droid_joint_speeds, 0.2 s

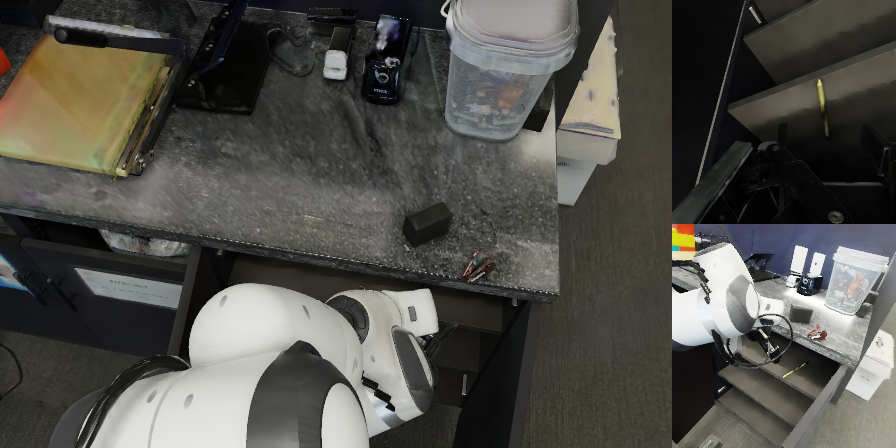R joints 29 59 -29 -113 -17 194 58, 668 -2 174, 46 -21 -87, 42 91 0, 58. Camera 228 6 1110, 54 14 -83, 24 -97 0

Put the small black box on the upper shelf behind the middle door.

[0.73, -0.47, -0.48, -0.42, 0.37, -0.44, 0.31, 0.34]
